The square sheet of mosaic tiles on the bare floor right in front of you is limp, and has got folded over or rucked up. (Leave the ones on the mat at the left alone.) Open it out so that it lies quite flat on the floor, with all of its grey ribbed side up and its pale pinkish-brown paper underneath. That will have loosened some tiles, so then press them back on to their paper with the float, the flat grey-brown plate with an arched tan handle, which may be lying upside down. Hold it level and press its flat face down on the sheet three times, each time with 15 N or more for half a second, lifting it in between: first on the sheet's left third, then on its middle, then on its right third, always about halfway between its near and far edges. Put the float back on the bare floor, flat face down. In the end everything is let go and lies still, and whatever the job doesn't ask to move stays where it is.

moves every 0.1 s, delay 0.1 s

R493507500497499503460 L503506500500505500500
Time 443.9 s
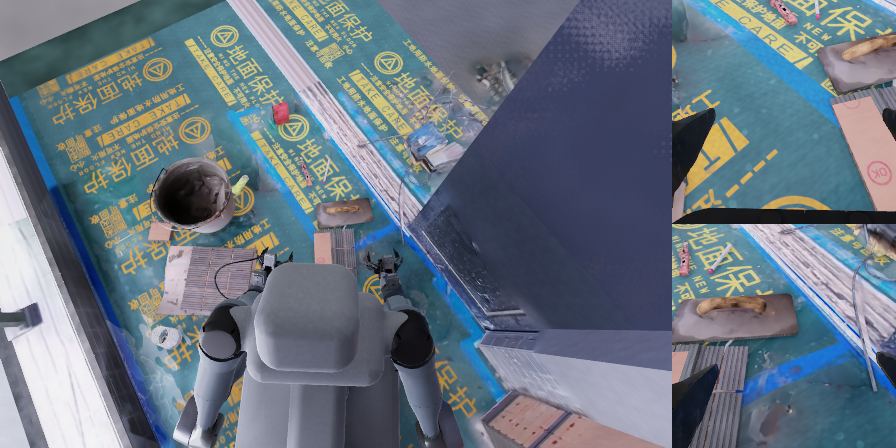C571 R547818333491556582599496513102e570747185 L447821334520555581598494480102e410748190

R486513501494498507460 L507512500500509501500
R471526503489497514460 L511525501500519502500
R460538503484496520472 L518535500499528503500e450509538
R453544505482495523484e508533537 L516543500499531504500
R453545506482495523493e511534545 L519544501499532503500
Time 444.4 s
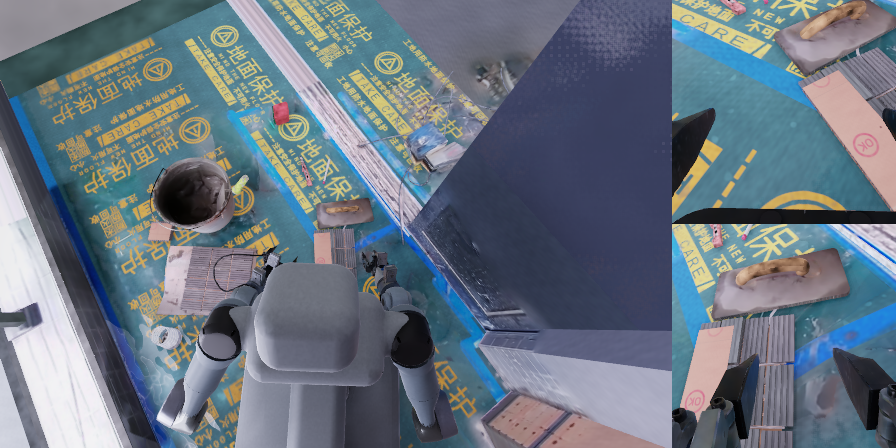C571 R530833333468568566594529516047e570757196 L455834332548556567583496444102e395752205

R453547505482494522500 L518546501499532504500
R453548505481494523500 L518546502500532504500
R454549505481495523500e507529559 L519546501499532503500
R455549506481495522500e510525565 L517546502499532504500
R472547501486495514500 L516545504500532504500
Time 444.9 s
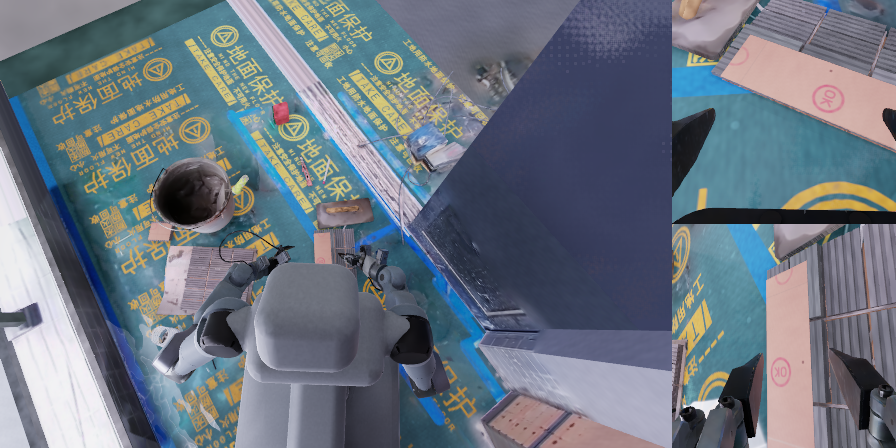C571 R504856335432563539570571508046e573771219 L467856330575560529537499407102e386761235

R486542502493498507500 L517544504499531503500
R495527500497500502500 L518540506499520502500
R498514499e515498516 L516536506500511502500
R500503501e522494514 L511525499499505501500
R502503498 L506514501
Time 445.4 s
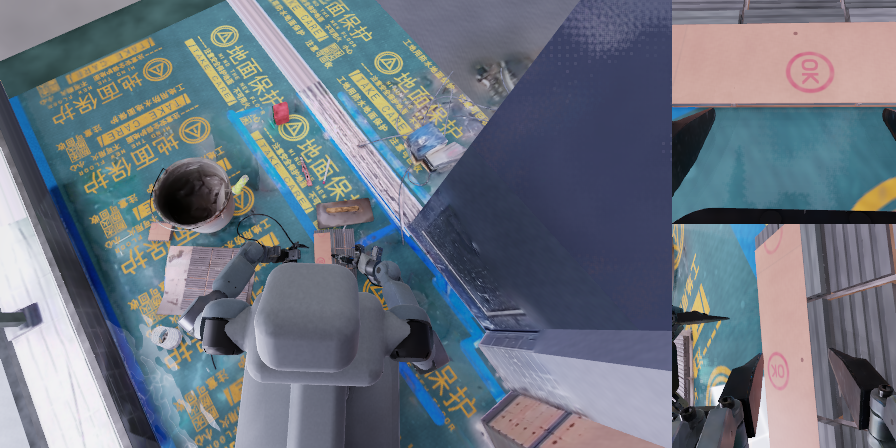C571 R501867336428560534565576504046e575775232 L475873331578562503505500400102e393771258

R499501498 L501506501
L501502501
hold
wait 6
R497507500 L501508500
R494514500 L503516500
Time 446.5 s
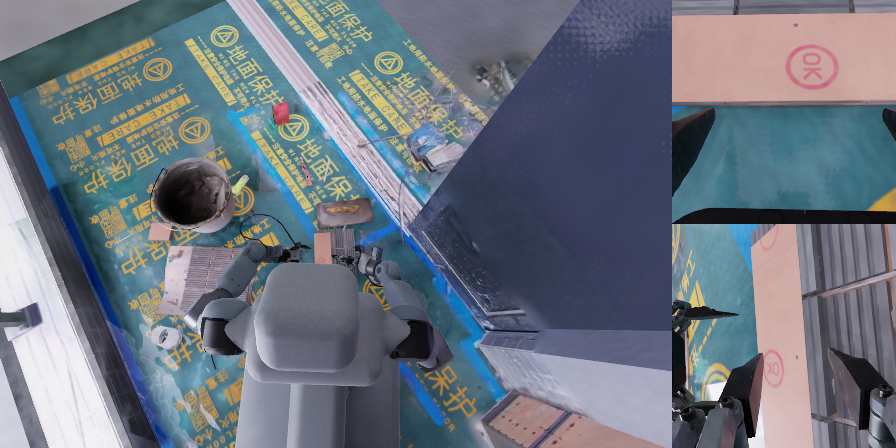C571 R501868336428561534566575505046e579774234 L476876331578563503504500400102e396772261

R492514499e503501514 L503516499
R492511499e506500514 L502511499
R494507498 L502506500
R493504497 L503503500
R492504495 L501503498
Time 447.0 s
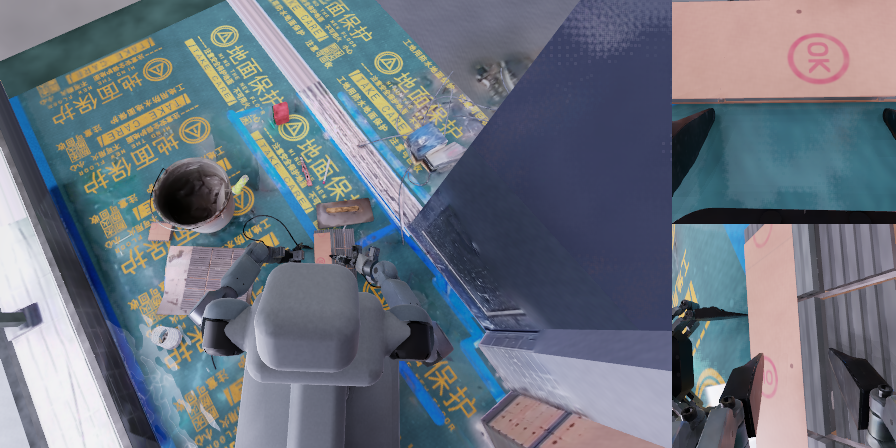C571 R498871337428560534566575505045e579775238 L478880332578562503504500400102e400774263

R491503495e505499507 L499503498
R490502494e508498509 L498503497
R491501493 L498503497
R489498493 L498503497
R487496493 L498503497
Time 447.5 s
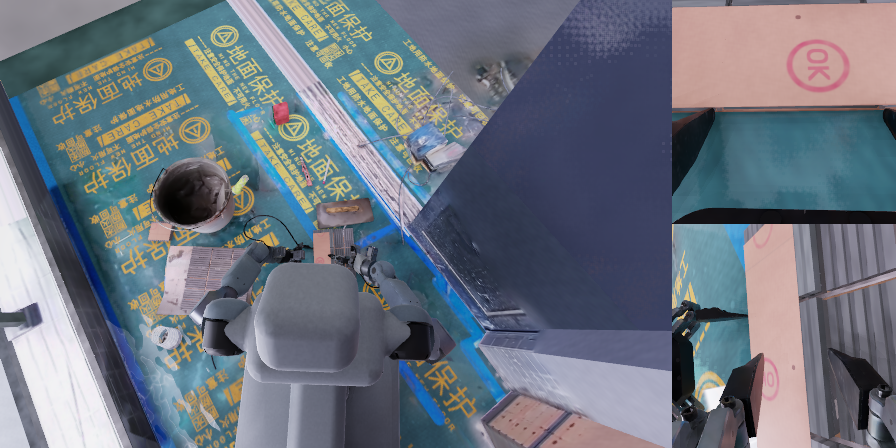C571 R496872337429562535567574505045e582774240 L479880332578562503504500400102e400774263

R485492493e505498503 L498503497
R483488493499498502500e507497504 L498503497
R480479494500497502500 L498503497
R479471496500498503500 L498503497
R471468496500499503500 L497502497
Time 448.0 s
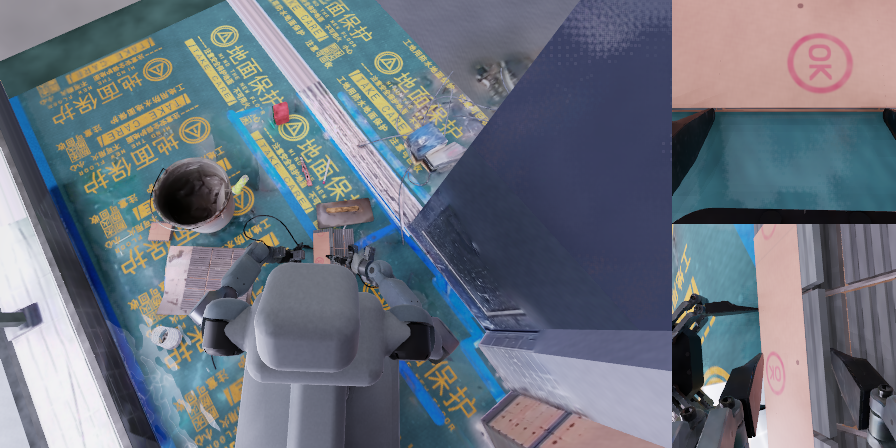C571 R492866336429562533567574505046e584773240 L479880332578562503504500400102e399773263

R468470496e502499500 L495502497
R460473496e499501505 L485494503
R459478495 L475486510
R457484496 L473480516
R454488496 L478478516
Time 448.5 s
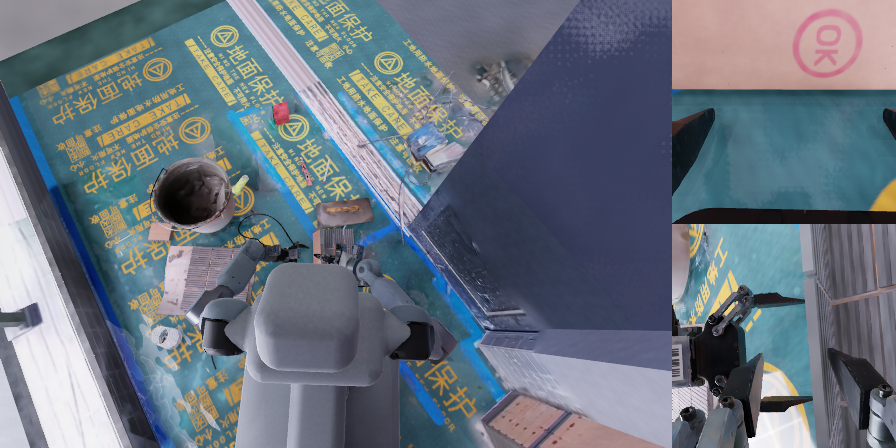C571 R476856334429562533567574504046e582774241 L471876334578563502504499400102e396772263

R459497496e483509510 L487485510
R463503497e485507513 L492492506
R491497499 L496497502
R513485502499501500500 L494500502
R530485518494510499509 L489505501
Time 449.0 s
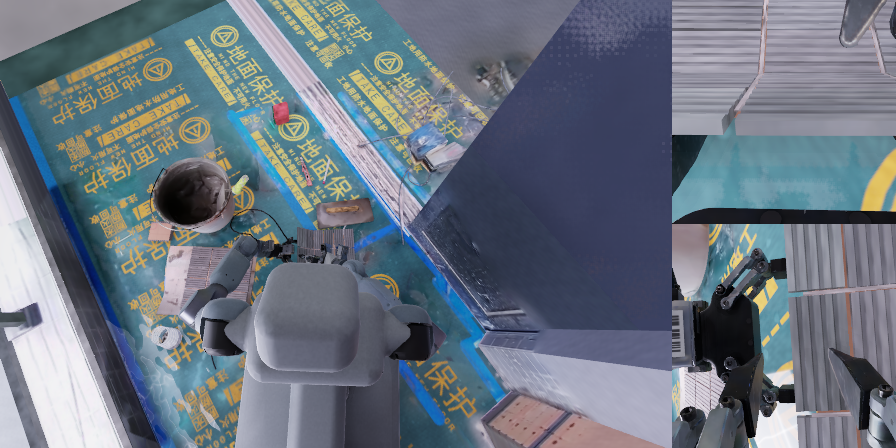C571 R467854334428562533566575504046e575777243 L467873336578563502504499400102e393770264

R529489529489517498509e501499498 L483509501
R529491539487522498507e490504503 L479514501
R530491546486525497500 L478515501
R530492548485526497500 L478511501
R530492548485526498500 L478506500
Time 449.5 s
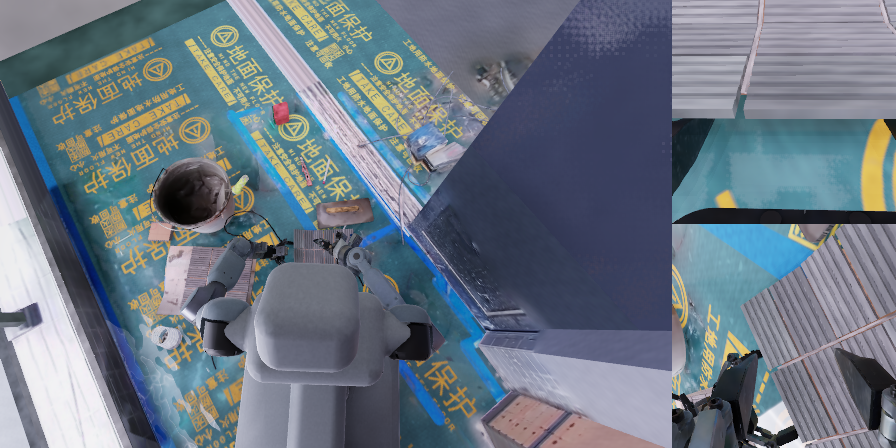C571 R485852352447575540563566458054e571778246 L457880335578563502504499400102e393770266

R532493549485526497500e474508529 L478500501
R532494548485526497500e478506539 L476497502
R531494549485526497500 L476489501500498500500
R531495548484526497500 L477482499500497500500
R529496547485525498500e484493557 L475467492500491500500
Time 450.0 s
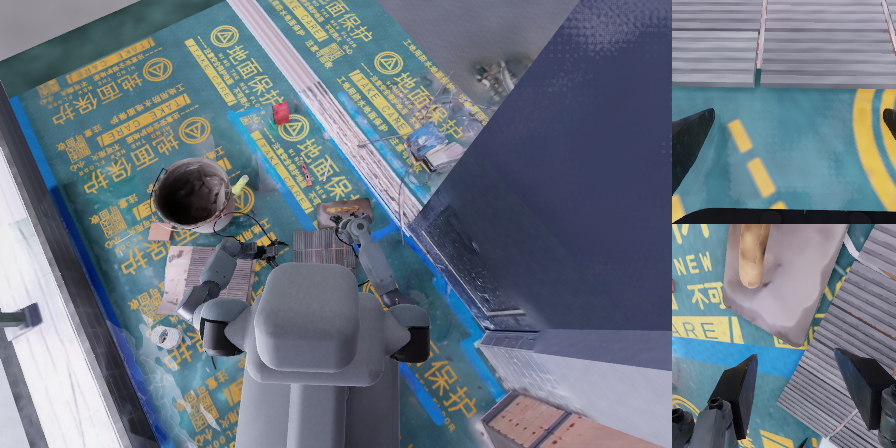C571 R504851375471589534535543417054e559780263 L446876336578563504506499400102e388765262

R529498546486524497500e492487561 L474454486501485499500
R527507538489519496500 L473449480501484498500
R519514531491514498500 L477448480501484498500
R513516518493509499500e502487531 L484460485501488499500
R509512512496506500500e510488523 L491473488500493499500
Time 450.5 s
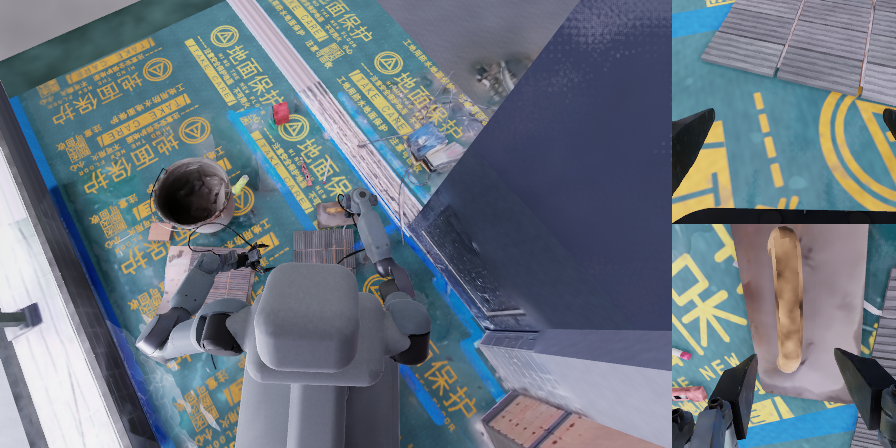C571 R515855391483595524507526404054e554776284 L432854329574562526534499406102e373752241

R507507506 L498486495500497499500
R502503501 L499495498
L500498501
hold
hold
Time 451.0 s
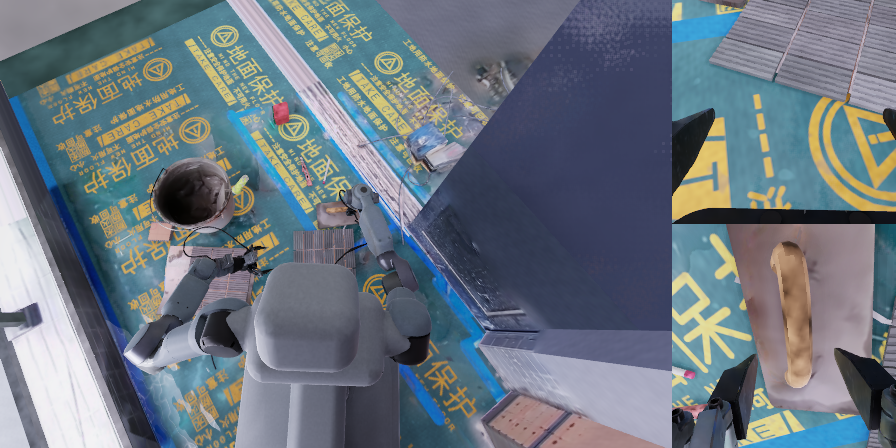C571 R517857393484596523506524403054e556774289 L432851328574561528537499407102e370747237

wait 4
R499506501
R498512501
R495524501
R493532503499501500500e496494512
R494532501e497493514
R500528502
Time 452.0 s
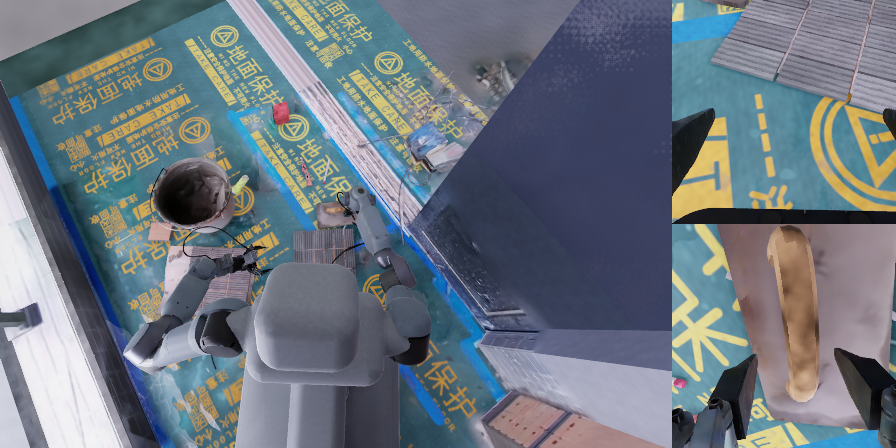C571 R515868395484596524504525403054e553772292 L432851328574561528537499407102e370747237

R499520501
R498513500
R499506500500501500460
R499502500500501500460e505498503
R499501499500500500460e505498503
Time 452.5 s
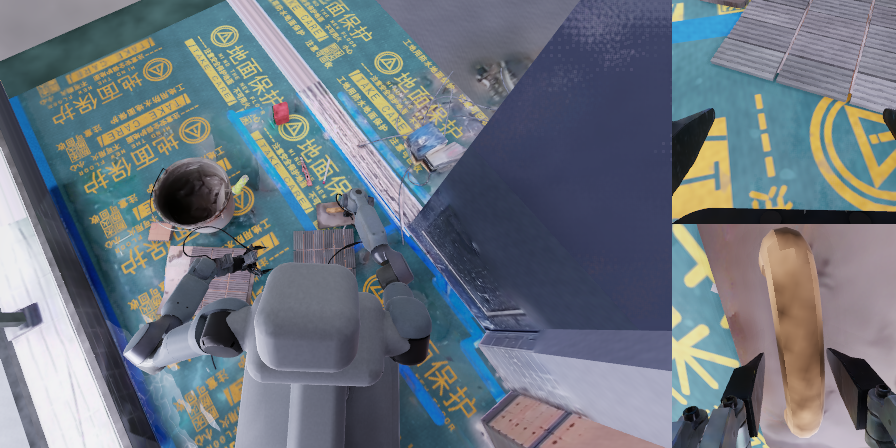C571 R514874395484596523503524403034e551771295 L432851328574561528537499407102e370747237

R503500501500499499475
R503500501500500499475
R503500500500500499475
hold
hold
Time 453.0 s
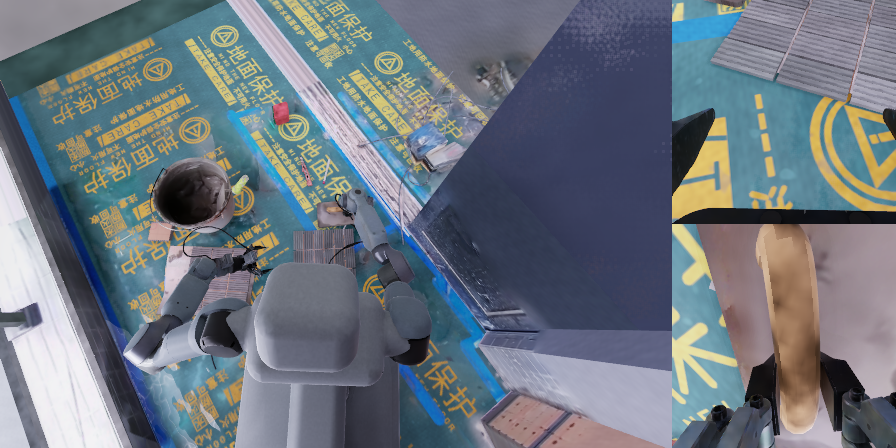C571 R514874395485596523504524403024e553770296 L432851328574561528537499407102e370747237

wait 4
R496484496500498500490
R493467492500496500490
R477462481502484501490
R464466468502473501490
R458478456501468501490e523500491
R459483455501466501490e521497497
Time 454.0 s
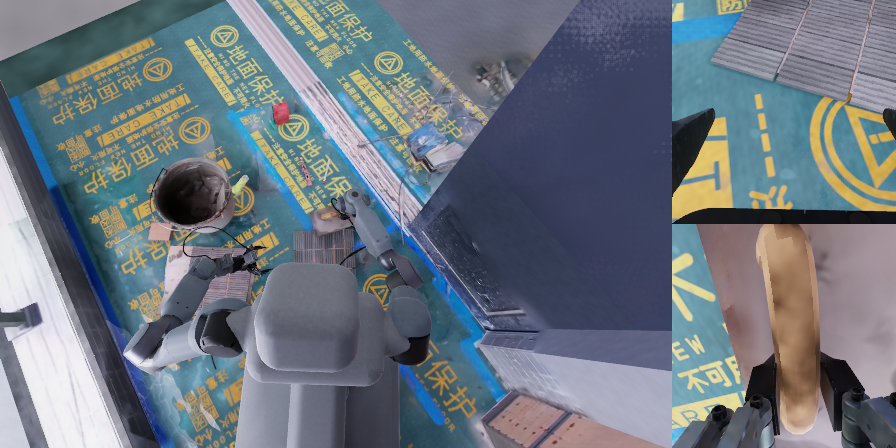C571 R505861384479596518529523407024e560772291 L432851328574561528537499407102e370747237

R462489455501466500490
R460492456501466500490
R460497455501466501490
R462500455501467501490
R463502456501468500490e497494513
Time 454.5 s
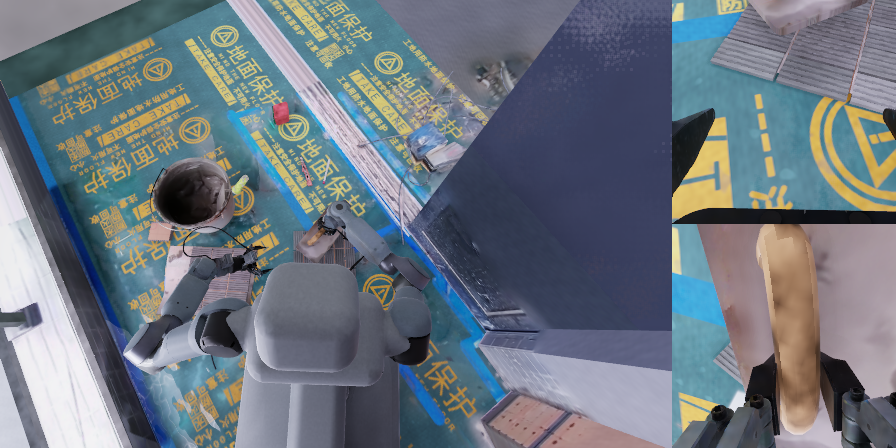C571 R483858357472596501581524446024e564771291 L432851328574561528537499407102e370747237

R460503456501467500490e492492518
R459509456501469501490
R460516455500472501490
R471516463500480500490
R479511476500488500490e488493515
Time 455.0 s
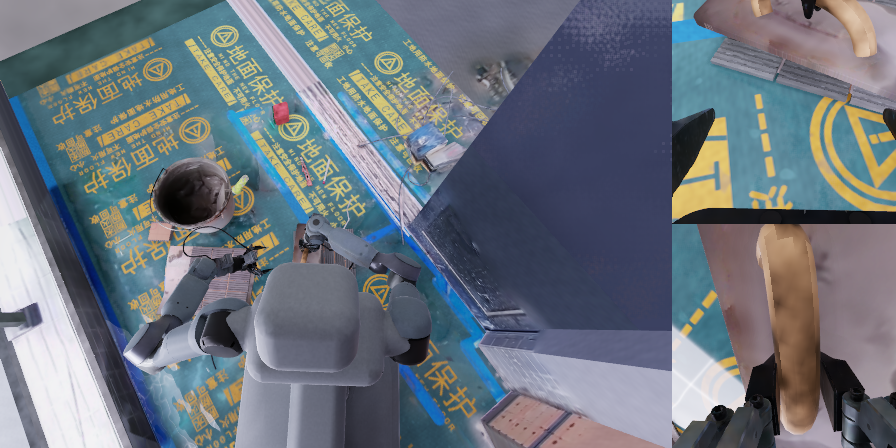C571 R463864335475596488597525491024e559770295 L432851328574561528537499407102e370747237

R490506489500494500490e496491515
R498501500501497499490
R499499504
R497498502
R497498501
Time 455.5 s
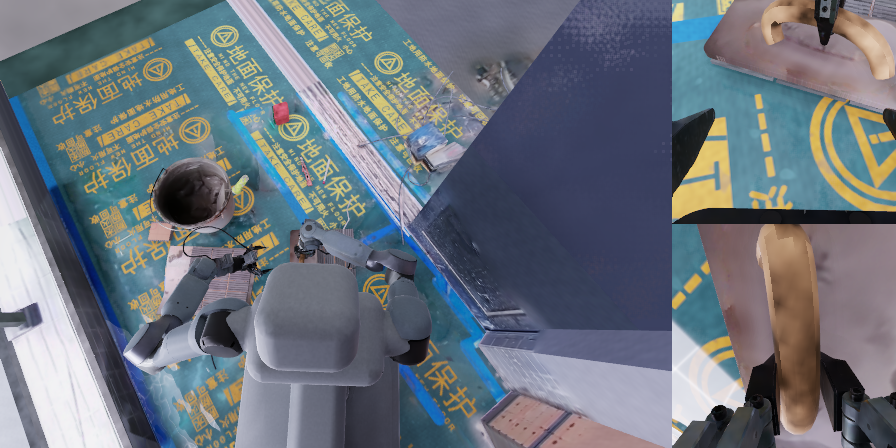C571 R461866332476596486597524496024e557768298 L432851328574561528537499407102e370747237

R496498501
R497498501
R498499501
hold
hold
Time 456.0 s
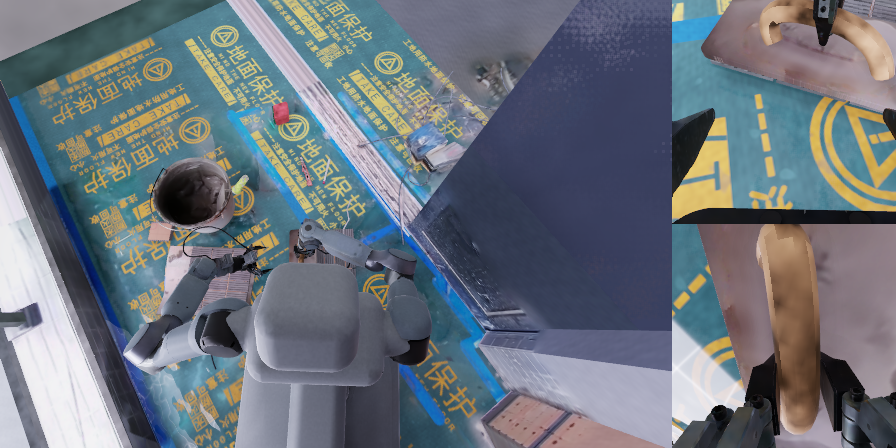C571 R461866332476596486597524496024e556768299 L432851328574561528537499407102e370747237

hold
R500507500
R500514500
R501516499
R502514497e499494510
R503511497e502491512
R507509501
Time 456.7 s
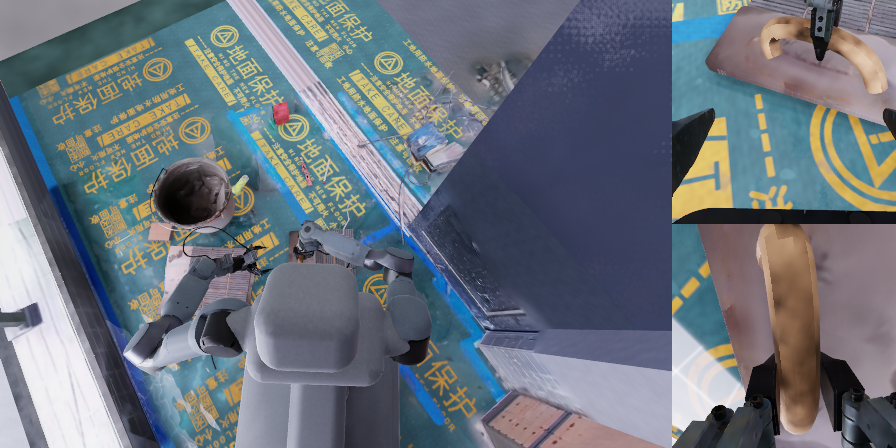C571 R459871331474596486597525496024e555767300 L432851328574561528537499407102e370747237

R512510501
R514511499
R514510499e508496504
R514510499e505496504
R514510499500501497490
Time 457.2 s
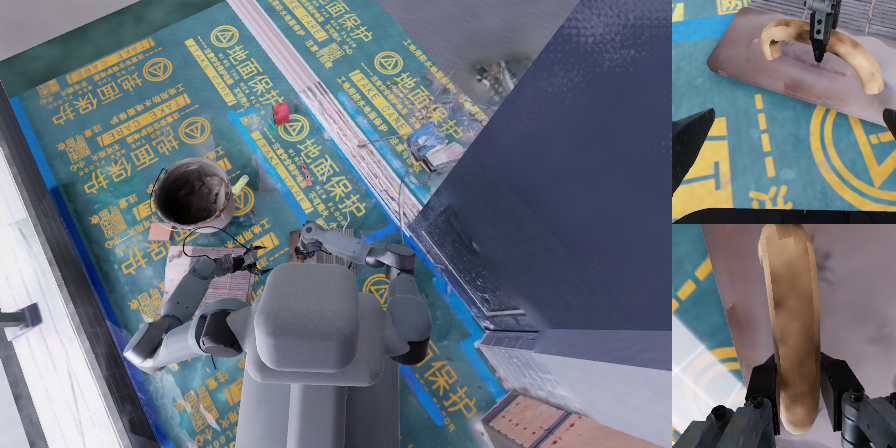C571 R460872332473595486596527497024e557765302 L432851328574561528537499407102e370747237

R514509499500501497490
R514509499500501497490
R514509499500501497490
R514509499500501497490
R514509499500501497490
R514509499500501497490
R514510499500501497490
R514509498500501497490
R513509498
R513509498
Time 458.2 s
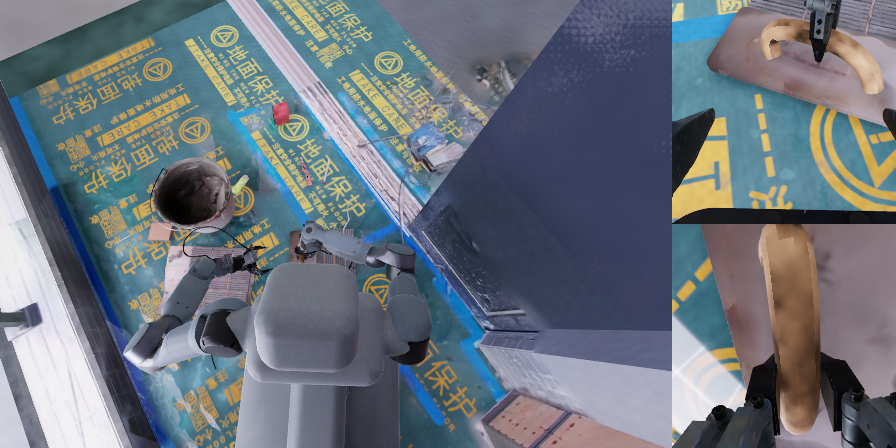C571 R460872332473595487596527497024e557765303 L432851328574561528537499407102e370747237

R513509498
R510496499
R507483500
R516474501
R522469505
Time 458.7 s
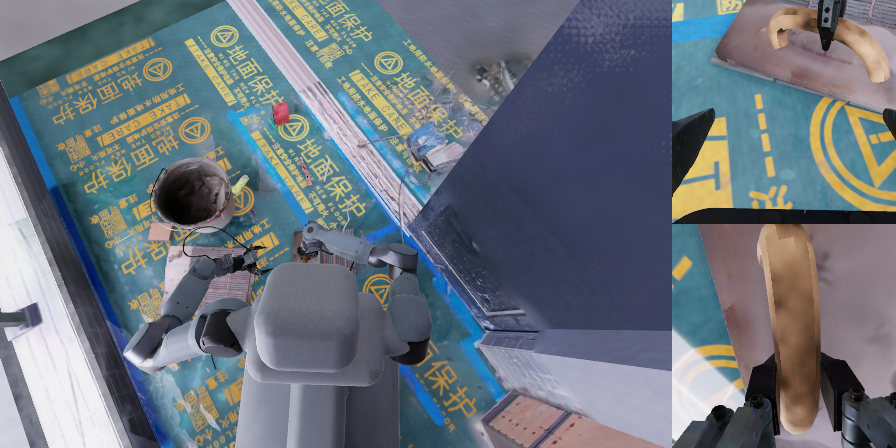C571 R465868331476596486597524496024e562763303 L432851328574561528537499407102e370747237

R541485506
R548498504e542485497
R536510501e528488499
R523515501
R506513499
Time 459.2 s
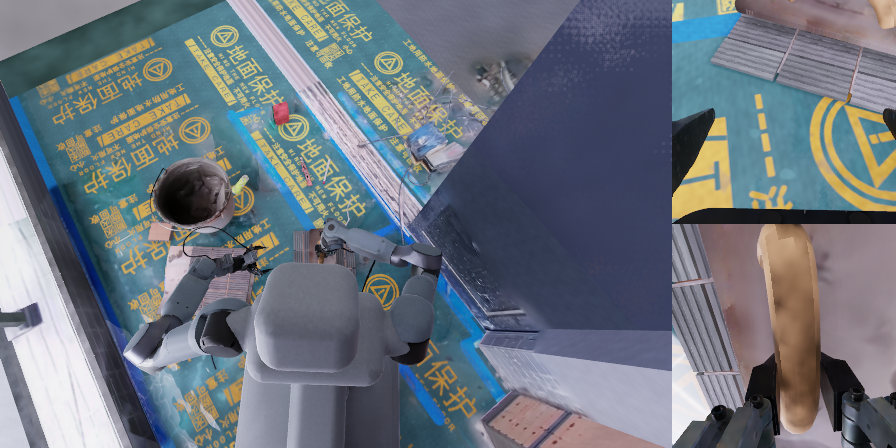C571 R484868333476596487597524496024e577759302 L432851328574561528537499407102e370747237

R503512499
R499509498
R498506497e498494508
R503506497e501492509
R500500500
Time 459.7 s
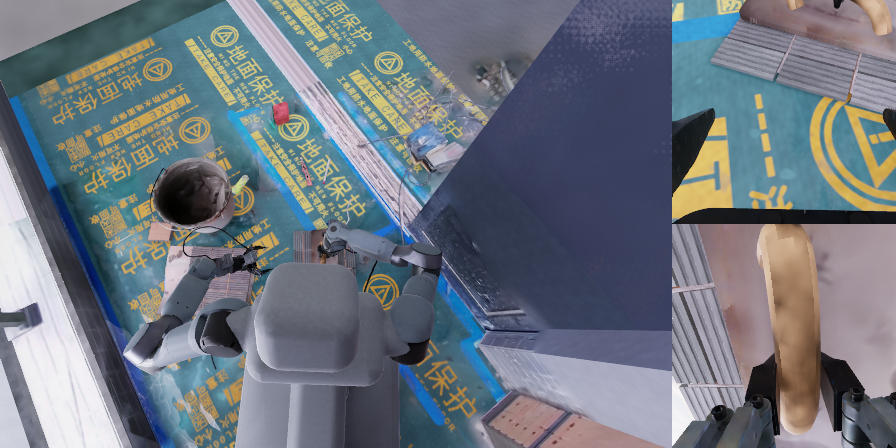C571 R486872334475596487597525495024e577759302 L432851328574561528537499407102e370747237

R500500500500500500490
R497500498
R497500498
R498500498
R494494495
R490488492499499501490
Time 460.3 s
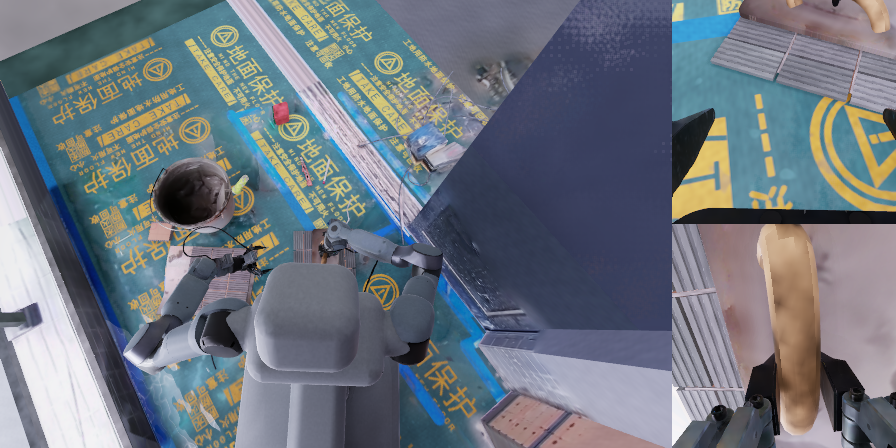C571 R487872334476596488597524495024e578759302 L432851328574561528537499407102e370747237

R490483494
R494481499e505490509
R497487503e504490509
R497494503
R496497499
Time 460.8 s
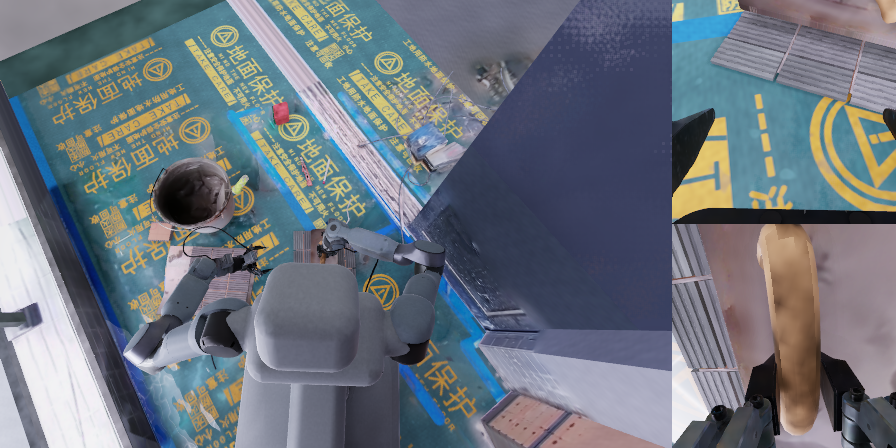C571 R486866333476596487597524496024e579756303 L432851328574561528537499407102e370747237

R496497499
R496497499
R498498500
R498499501
hold
